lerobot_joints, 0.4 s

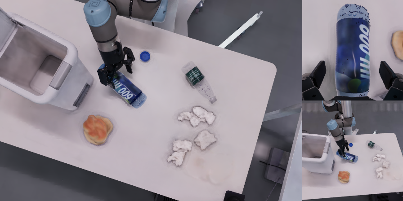R joints 127 -108 -134 2 104 -59, 455 260 67, 23 49 -84, 95 9 31, 87. Camera 534 506 1116, -10 -11 -99, -73 68 0
{"j1.pos": 126.7, "j2.pos": -107.8, "j3.pos": -133.8, "j4.pos": 1.6, "j5.pos": 104.2, "j6.pos": -59.2, "grip.pos": 100}

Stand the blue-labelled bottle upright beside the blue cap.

{"j1.pos": 125.9, "j2.pos": -114.1, "j3.pos": -132.5, "j4.pos": 6.5, "j5.pos": 104.6, "j6.pos": -59.9, "grip.pos": 100}
